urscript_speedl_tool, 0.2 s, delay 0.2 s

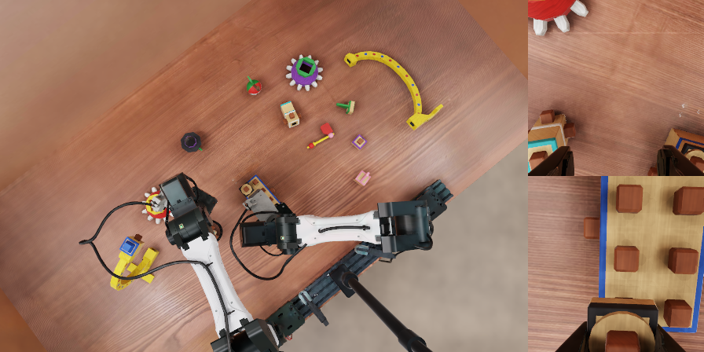R 15 1205 -1, -16 97 19, 76 0 65, 30. L -170 1111 29, -11 97 20, 52 -11 85, 39. Camera 1273, 0 100 9, 100 0 0

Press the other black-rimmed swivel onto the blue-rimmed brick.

speedl(in_tool([-0.010, 0.003, 0.020, -0.03, -0.02, 0.00]), a=5) # right
rq_move(255) # right
speedl(in_tool([0.000, 0.000, 0.000, 0.00, 0.00, 0.00]), a=5) # left
rq_move(148) # left
